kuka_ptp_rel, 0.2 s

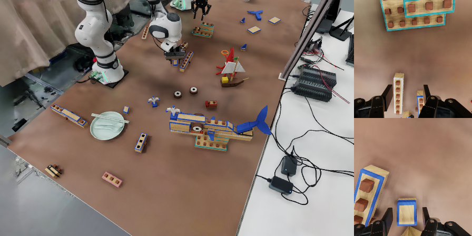R joints 14 12 27 -153 20 165 80, 301 -229 30, -9 17 -98, -85 -53 -1, 51. L joints -29 -2 -24 -141 -26 151 -124, 311 99 180, -1 -30 -95, 100 6 -3, 52. Camera 838 -1160 901, -28 50 -82, 88 48 -1

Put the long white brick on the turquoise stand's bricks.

R: PTP_REL {A1 -0.26, A2 -0.93, A3 0.22, A4 -0.09, A5 0.23, A6 -0.84, A7 -0.12}
L: PTP_REL {A1 0.00, A2 0.00, A3 0.00, A4 0.00, A5 0.05, A6 0.00, A7 0.00}
L: GRIP(52.7)
